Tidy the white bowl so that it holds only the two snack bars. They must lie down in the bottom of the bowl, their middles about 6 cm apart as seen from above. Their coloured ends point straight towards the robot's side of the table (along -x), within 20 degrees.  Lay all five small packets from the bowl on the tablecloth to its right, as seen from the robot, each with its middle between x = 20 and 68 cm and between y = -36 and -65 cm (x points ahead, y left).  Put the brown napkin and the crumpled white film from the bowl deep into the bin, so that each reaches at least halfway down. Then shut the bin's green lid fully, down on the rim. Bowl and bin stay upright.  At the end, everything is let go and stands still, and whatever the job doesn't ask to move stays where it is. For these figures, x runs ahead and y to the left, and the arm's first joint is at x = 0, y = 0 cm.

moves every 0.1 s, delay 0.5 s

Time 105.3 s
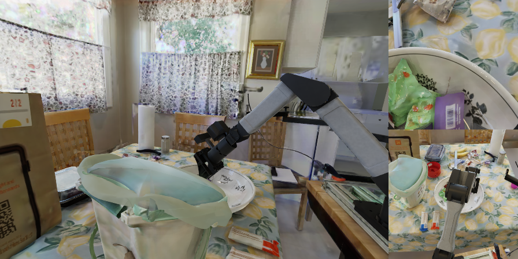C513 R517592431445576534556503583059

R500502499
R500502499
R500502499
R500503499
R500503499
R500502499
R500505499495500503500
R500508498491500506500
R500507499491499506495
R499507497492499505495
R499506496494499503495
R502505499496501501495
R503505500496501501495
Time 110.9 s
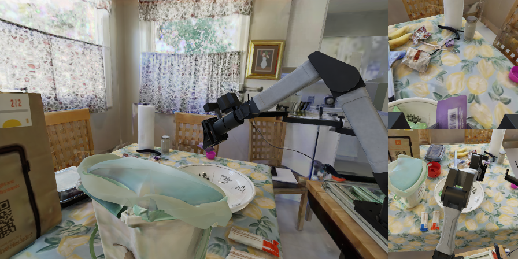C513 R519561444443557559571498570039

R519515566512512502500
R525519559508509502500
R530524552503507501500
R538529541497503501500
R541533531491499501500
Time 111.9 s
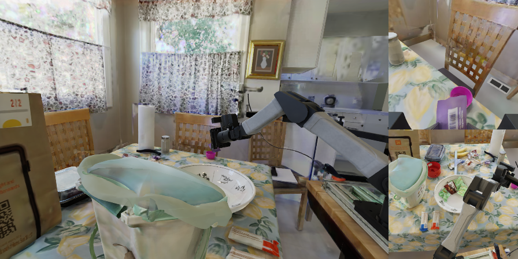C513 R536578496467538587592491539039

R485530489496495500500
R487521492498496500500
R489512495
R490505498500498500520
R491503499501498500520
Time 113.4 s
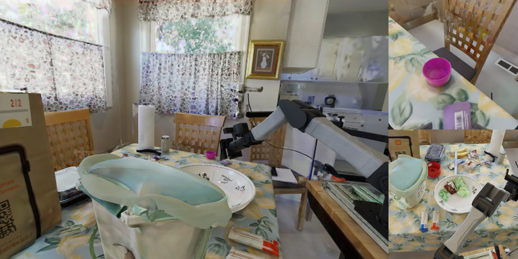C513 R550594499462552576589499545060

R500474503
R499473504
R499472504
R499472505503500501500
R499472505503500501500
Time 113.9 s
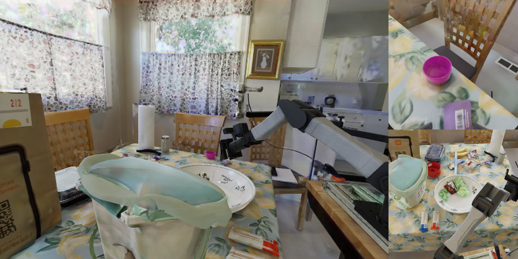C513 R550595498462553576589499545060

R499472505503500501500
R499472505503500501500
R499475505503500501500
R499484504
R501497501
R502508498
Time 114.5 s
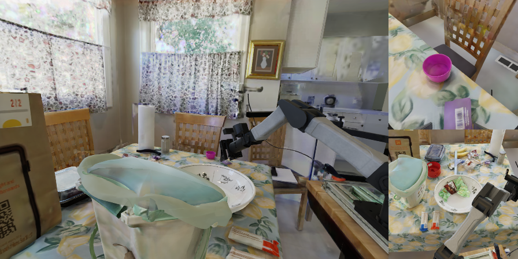C513 R551595497463555575589499545060

R503511497
R503511497
R502510498
R502509498
R502509498
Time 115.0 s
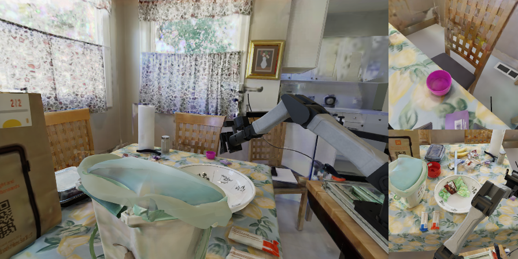C513 R549586500461550577589499545060

R502509498
R502509498
R502508498
R488504495503501500500
R474500491506501500500
R458491483509500501513
R446482477511500501513
R448475472510498501509
R455465471509497501500
R469457471507494501500
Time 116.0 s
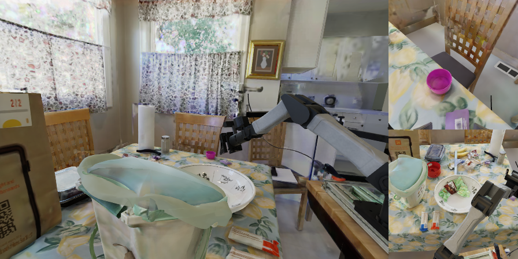C513 R549586499462551577589499545060

R475445471507492501500
R480440469506488500500
R482443465503484499500
R486456457500480497500
R486469447496475494500
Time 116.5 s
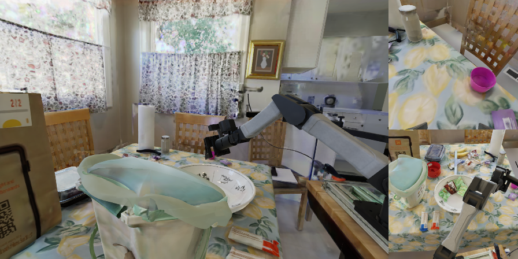C513 R530588486457549576585495552075

R490482441494472492500
R493488440493470490500
R498492441494469490500
R500493443495468490500
R502496444495466490500
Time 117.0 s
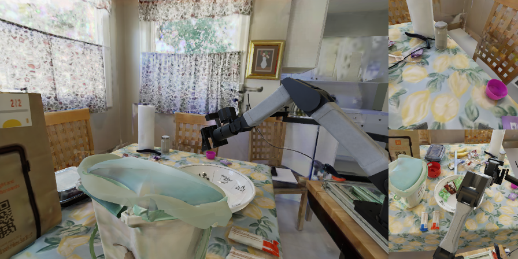C513 R522572472446549568575491566075

R502498446496465490500
R504502448497465490500
R505505449497464491500
R506508453498465492500
R507509457498466493500
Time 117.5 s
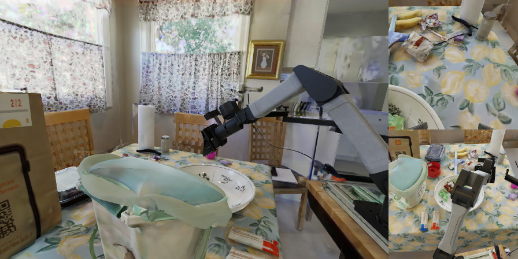C513 R521570454434560545550491586075

R506511464499468495500
R505514469499470496500
R502515476500474498500
R500517481500477498500
R499514486500484499500
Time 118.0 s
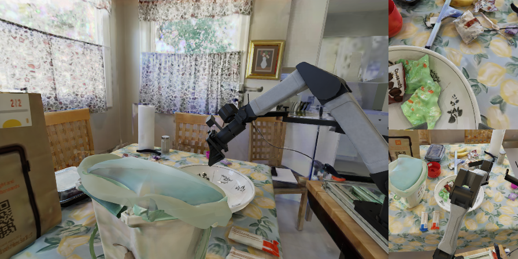C513 R523575436431572509507494600075

R497508491500490499500
R496502495500494500500
R494500498500496501500
R494501499500497501500
R495502499
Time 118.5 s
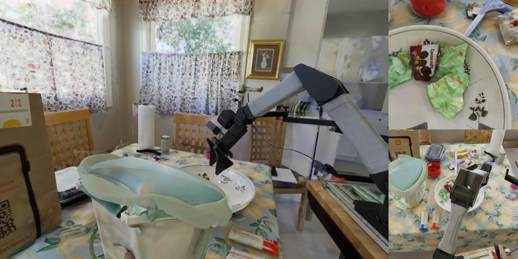C513 R525579428435575489478496597075

R496503499
R498501499
hold
hold
hold
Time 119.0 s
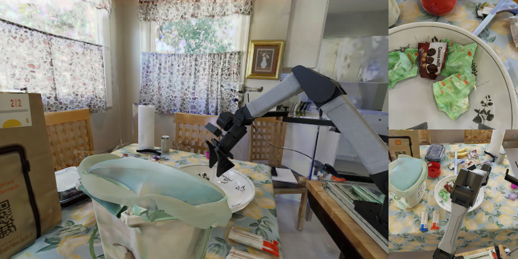C513 R526581426436575483471496596075

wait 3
R493508498501498500500
R485516496501496500500
R480522494501494500500
R480523493501493501500
R485517496501495501500
R489512500502497502500
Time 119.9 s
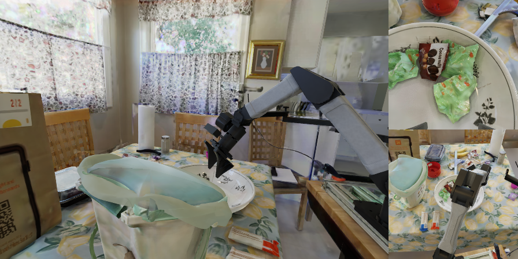C513 R525581425437575482469497595075

R491509504502498502500
R492509504502499503500
R492507504503499503500
R493507503503499503500
R493508503503499503500
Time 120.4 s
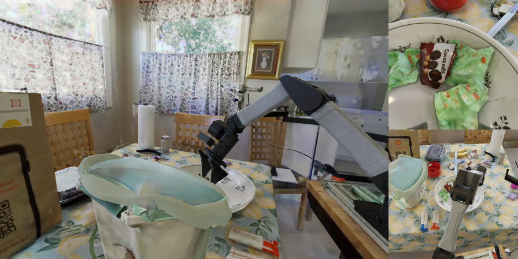C513 R520589422439576477463499593075

R493510502502500502500
R495512502
R495510502
R495505503502500503500
R495503503503500503500
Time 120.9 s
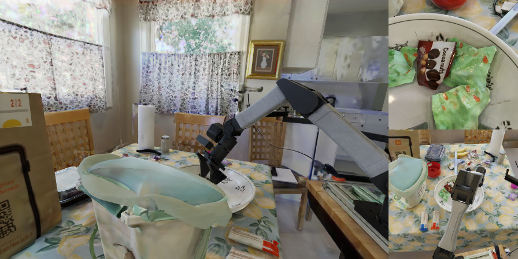C513 R518592422439576476461498592075

R495503503502500502500
R496503502
R497503502
R497502502
R498501502
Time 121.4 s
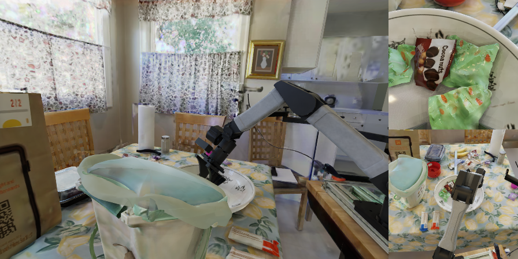C513 R518595422439576476461498592075

hold
R501502499
R502503499
R502503498
R502503498
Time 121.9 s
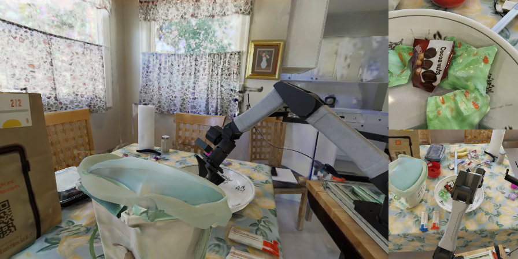C513 R517595423438575476461497592075

R502502498
R502502498
R502502498
R502505498
R502507499498500499500
R501506500499500499495
R501504500499500499495
R501504500499501499495
R501504500499501499507
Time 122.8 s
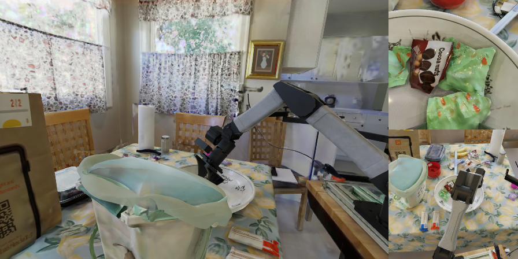C513 R516596423438575477461495592075

R501504500
R501504501
R501499500
R501493500
R501483500
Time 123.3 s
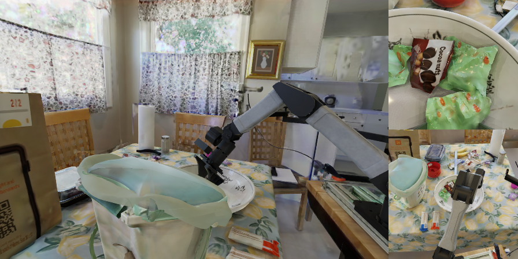C513 R516596423438575477461496592073

R501473500
R501466500
R501460501
R500459501
R498458503501500502507
R496458505503500503500
R494458507504500504500
R492458508504500505495
R492458509505500505495
R491459509505500505495
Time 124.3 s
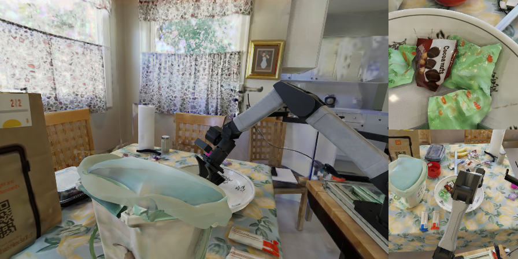C513 R518595421441576474461501592070

R491459509505500505495
R491462510505500505495
R493470508504500505495
R497484504502500503507
hold
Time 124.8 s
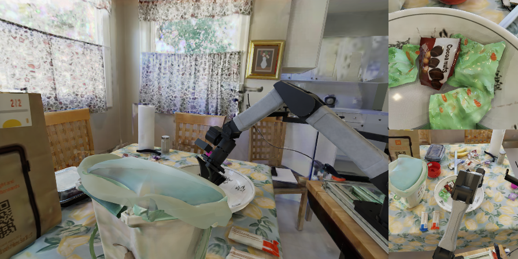C513 R519595420442577473461503592066

R503508498
R504509498
R503509498
R503508497
R503508497
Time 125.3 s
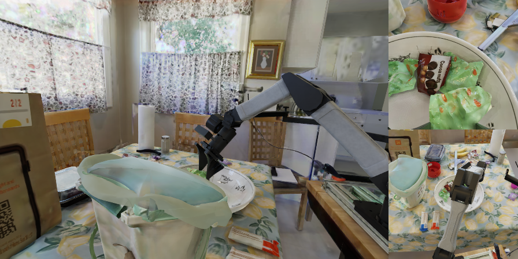C513 R516583424437575477461495592064

R503508497
R503508497
R502508497
R502508497
R502498500500504499500
R502488504501508500500
R501473512503514502500
R496454523507518506500
R490437534512523509500
R486428542515526512500
R487431549515530513500
R491440551513533512500
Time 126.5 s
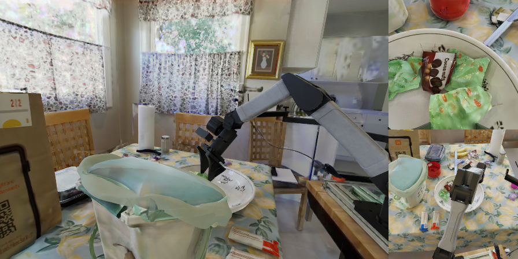C513 R518586421439575475463501593064

R495450554511535511500
R497455555510536511500
R498459557510537511500
R499460559510537512500
R499465562510537512500
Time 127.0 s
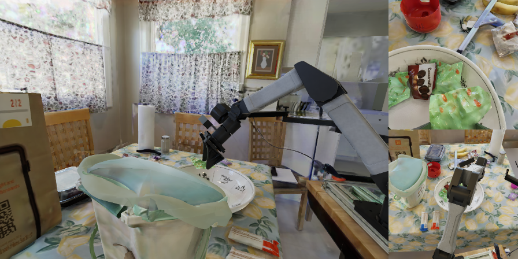C513 R517572427432573495487494599064

R499470565510537513500
R499481569508536512500
R499494570506535511500
R503511568503532509500
R507521564501530508500
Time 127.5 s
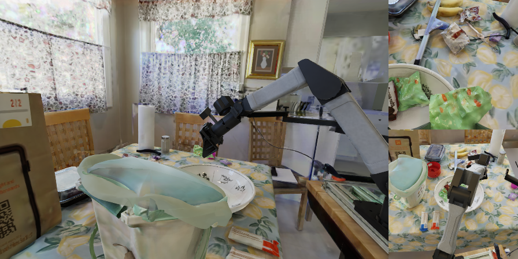C513 R517567442432569526525489596064

R509530561499527507500
R509535559498524507500
R510540554498519507500
R513545547496515506500
R511534531498511504500
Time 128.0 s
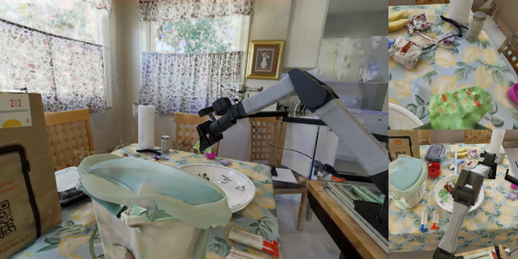C513 R518570463442563551560490580064

R505521518499507503500
R499507509501504502500
R494499509504503503500
R493497509504502503500
R494497508504502503500
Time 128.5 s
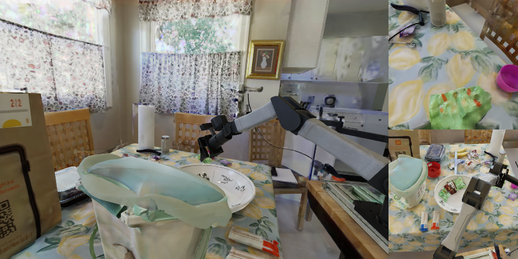C513 R523591481452564560577498564064

R494497508504502502514
R494496508504502502510
R494496508504502502507
R494493508504502503500
R493487508504502503500
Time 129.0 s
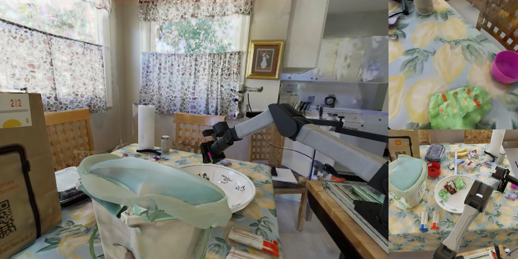C513 R526598483454566559579500561064

R494485507504502502500
R495480506503502502500
R496475506503501501500
R496472505503501501500
R496470505503501501500
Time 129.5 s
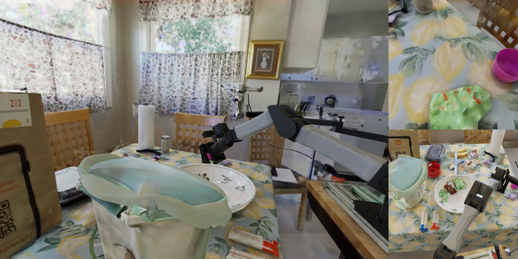C513 R526599483454566560579500561073

R497471503
R497470503
R497470504
R497470504
R496469504503501501500
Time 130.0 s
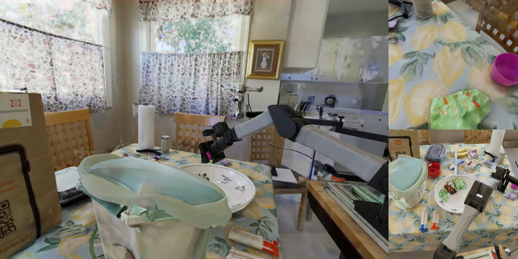C513 R525597484454565561580500560073

R496469504503501501500
R496469504503501501500
R496470505503501501500
R496472506503501502500
R497479505503501502500
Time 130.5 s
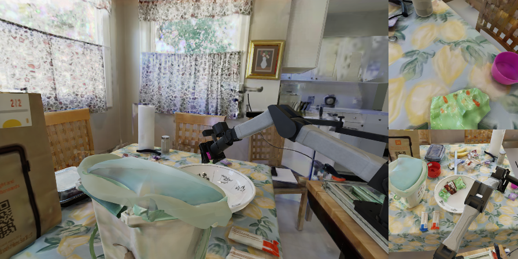C513 R525598484454565560580500560073

R500491502
R502503499
R502512497
R502513497
R503513497
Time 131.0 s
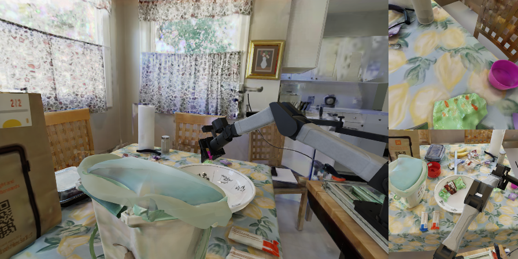C513 R524593484454565561580500560073

R502513497
R502513497
R502513497
R502512497
R502512497
R502511498
R501509499
R501507499
R501507499
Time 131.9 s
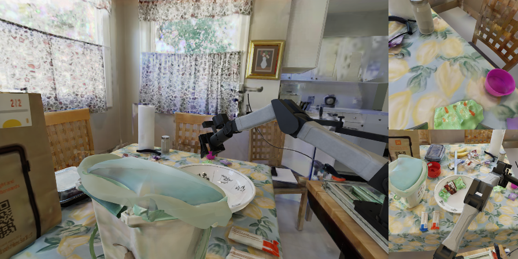C513 R524587486454562563580499559073

R500506499
R500504500
hold
R499498501
R499497502
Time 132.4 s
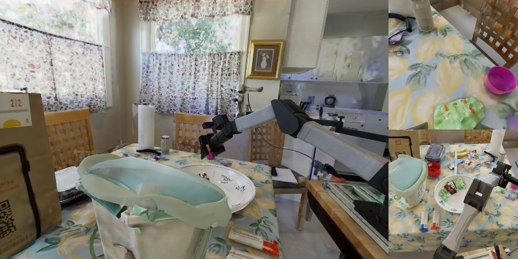C513 R524588485454563563580499559073

R499497502
R499497502
R499497501
R499497501
R499498501
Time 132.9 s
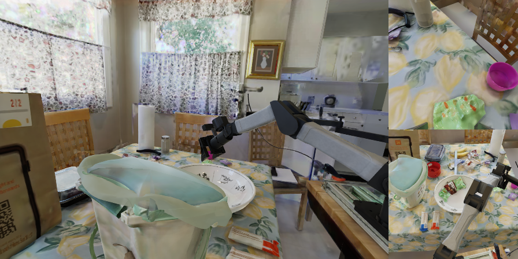C513 R524590485455564562580499559073

R500498501
R500498501
R495490496
R490481491501502501500
R486470482500502501500
R484458475499502502500
R485443469498502503500
R488430468498502505500
R492429462497501505500
R496438455496500504500
R499454444493499502500
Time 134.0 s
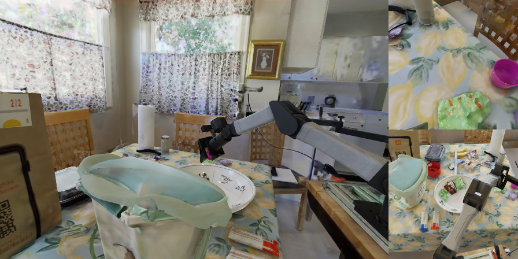C513 R522592481456565561581500559073

R500467437491498500500
R500476431489497500500
R501479428489496500500
R503481427489496501500
R503481427489495501500
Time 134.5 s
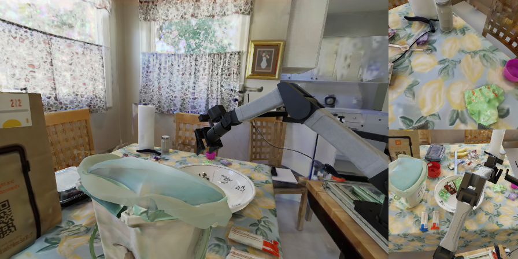C513 R517576466452566558580506560073

R502484427489495502500
R501487427488494502500
R501492427488494502500
R500494429488494502500
R501495433488495503500
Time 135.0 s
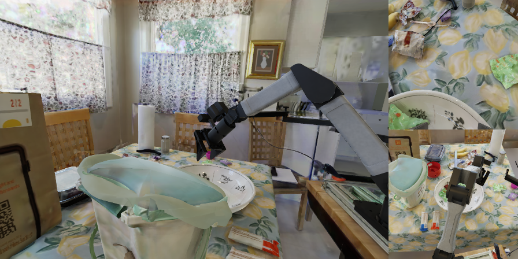C513 R517574440451574547577512562073

R499494438489495503500
R498492446490496504500
R495490451492496505500
R495487460493497505500
R494486467494498506500
